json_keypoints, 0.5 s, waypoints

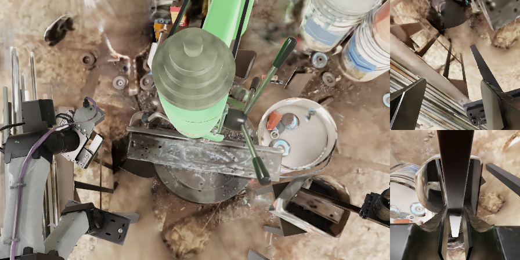R 262 -466 44, -13 -36 -92, -98 21 6, 17. L 199 376 133, 38 -16 -91, -38 -92 0, 75. Camera 119 24 965, 25 8 -96, 29 -96 0
{"right": {"points": [277.7, -421.8, 154.7, 279.9, -469.4, 43.0, 243.5, -461.6, 45.1]}, "left": {"points": [153.2, 395.0, 242.3, 180.8, 331.6, 133.3, 217.2, 419.5, 132.9]}}

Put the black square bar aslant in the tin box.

{"right": {"points": [262.7, -427.1, 136.6, 241.6, -482.5, 31.8, 222.4, -478.3, 35.3]}, "left": {"points": [153.4, 395.1, 242.3, 180.8, 331.2, 133.4, 217.7, 419.8, 133.0]}}
